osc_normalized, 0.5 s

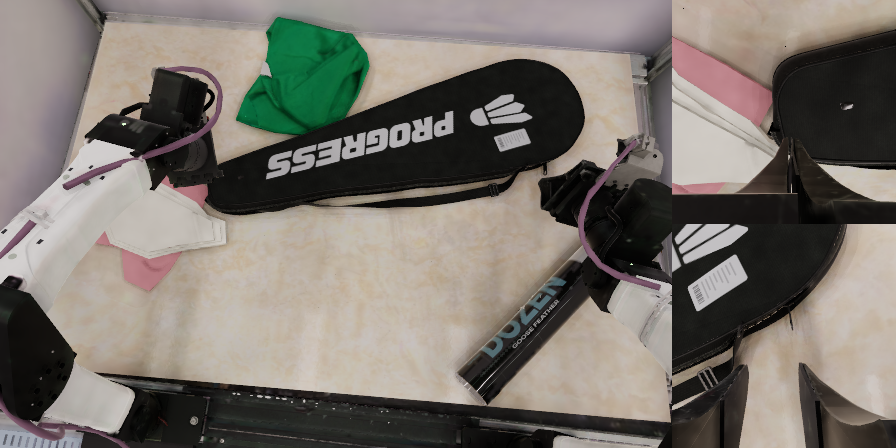R 440 -346 76, 86 4 -51, -10 -97 -24, 35. L 397 257 87, 38 11 -92, 26 -97 -1, 0. Camera 149 3 776, 25 3 -97, 10 -99 -1

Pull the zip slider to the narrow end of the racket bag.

[0.024, -0.062, -0.041, -0.177, -0.011, 0.082, 0.17, 0.000, 0.000, 0.000, 0.000, 0.000, 0.000, 1.00]
